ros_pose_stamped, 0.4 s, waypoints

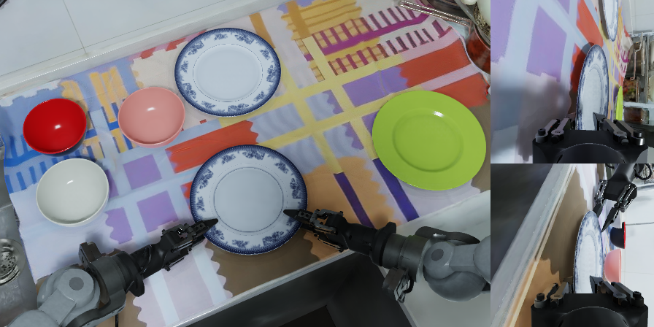R 426 -203 19, 71 60 -36, 27 23 93, 27. L 465 -58 19, 24 -90 -36, 10 -35 93, 28. Camera 132 12 1004, 39 -16 -90, -39 -92 0
right_pose: {position: {x: 0.4258, y: -0.2032, z: 0.0186}, orientation: {x: 0.348, y: 0.747, z: 0.514, w: 0.239}}
right_gripper: {position: 0.0273}
left_pose: {position: {x: 0.4648, y: -0.0582, z: 0.0191}, orientation: {x: 0.819, y: 0.108, z: 0.072, w: 0.559}}
left_gripper: {position: 0.0276}

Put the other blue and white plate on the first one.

right_pose: {position: {x: 0.4093, y: -0.2331, z: 0.0261}, orientation: {x: 0.349, y: 0.747, z: 0.514, w: 0.239}}
right_gripper: {position: 0.0284}
left_pose: {position: {x: 0.4612, y: -0.0185, z: 0.0304}, orientation: {x: 0.826, y: 0.106, z: 0.084, w: 0.547}}
left_gripper: {position: 0.0282}
